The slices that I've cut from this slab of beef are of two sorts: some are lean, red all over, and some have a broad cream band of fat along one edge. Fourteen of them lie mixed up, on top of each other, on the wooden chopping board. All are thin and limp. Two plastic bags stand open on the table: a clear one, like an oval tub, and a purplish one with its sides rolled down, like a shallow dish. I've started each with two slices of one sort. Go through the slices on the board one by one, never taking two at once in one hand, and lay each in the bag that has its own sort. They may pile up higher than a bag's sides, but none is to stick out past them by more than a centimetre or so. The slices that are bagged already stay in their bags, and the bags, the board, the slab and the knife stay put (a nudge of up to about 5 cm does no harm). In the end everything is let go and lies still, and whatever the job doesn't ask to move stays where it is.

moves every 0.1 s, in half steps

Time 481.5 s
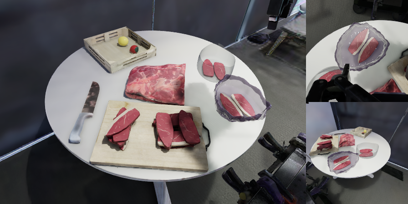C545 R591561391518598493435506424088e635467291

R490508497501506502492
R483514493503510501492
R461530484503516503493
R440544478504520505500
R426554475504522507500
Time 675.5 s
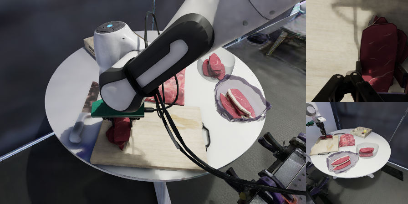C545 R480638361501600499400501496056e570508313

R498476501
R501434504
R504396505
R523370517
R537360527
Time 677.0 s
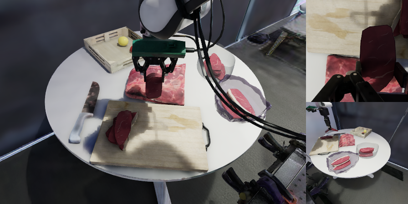C545 R507608387501600499400501500056e588489317

R562496563501500502490
R561496566
R559496566501500504490
R557498567
R558498569503500503490
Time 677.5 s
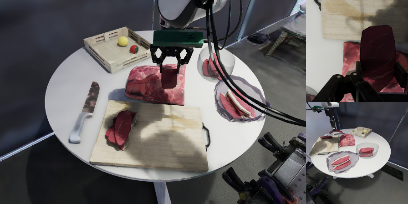C545 R521608399501600498400501502056e593488320

R558498571503502503490
R556498572
R556498572
R557498573503500503490
R555500574
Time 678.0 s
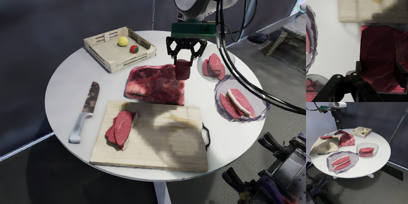C545 R534608411501600497400501505056e596488324

R556500576
R555500578503500501490
R551500580
R550502582504500501490
R549504587
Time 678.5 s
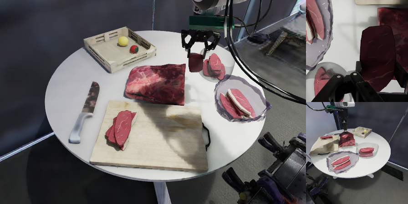C545 R548607422500600498400500507056e600488328

R549508587502500499490
R550510589
R550510591500500500490
R552510588
R552510588499500498490
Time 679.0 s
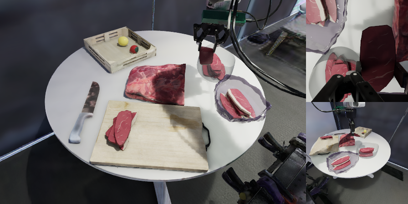C545 R561607435499600499400499509056e603490333

R554510589
R552510588
R552514588
R552518590
R552522588499498498490
